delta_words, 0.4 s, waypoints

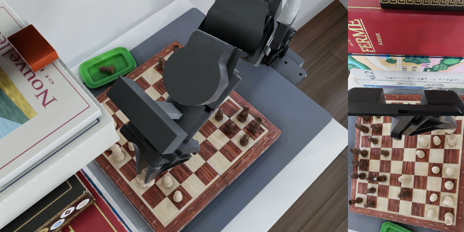R -41 470 145, -61 57 -55, -66 0 75, 14. Camera 573, 0 89 45, 100 1 0

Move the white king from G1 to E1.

R left 30 down 5 away 27 ccw 1 tipleft 1 close 4
